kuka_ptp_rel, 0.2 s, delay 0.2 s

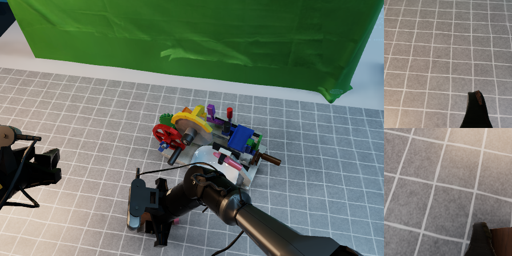R joints 42 125 -89 47 49 -86, 266 135 21, -14 61 -78, 98 22 -1, 35. L joints 5 55 -42 -1 28 0, 303 317 208, 79 6 -61, 6 -100 -2, 43. Camera 93 -7 661, 57 9 -82, 16 -99 0

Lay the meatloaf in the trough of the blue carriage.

R: PTP_REL {A1 -0.03, A2 -1.95, A3 -0.56, A4 -1.68, A5 1.15, A6 4.07}
R: GRIP(23.7)
L: PTP_REL {A1 -0.04, A2 0.13, A3 -0.02, A4 0.06, A5 -0.11, A6 -0.07}
L: GRIP(42.4)
